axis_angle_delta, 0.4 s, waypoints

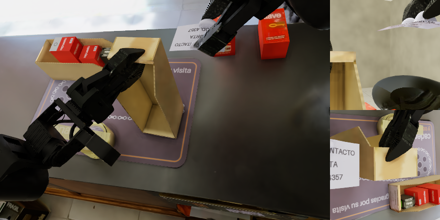R 471 -145 355, 11 62 -77, 99 -17 1, 58. L 480 -11 302, 80 -59 -3, -3 1 -100, 12. Camera 151 -203 696, 43 27 -86, 12 -96 -24

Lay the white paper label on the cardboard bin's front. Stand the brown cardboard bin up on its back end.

right position: -0.1 0.2 0.0; rotation: 0.49 0.42 0.76 0.2; gripper: 4.7
left position: 0.0 -0.1 -0.7; rotation: -0.29 -0.91 -0.30 1.6; gripper: 0.0
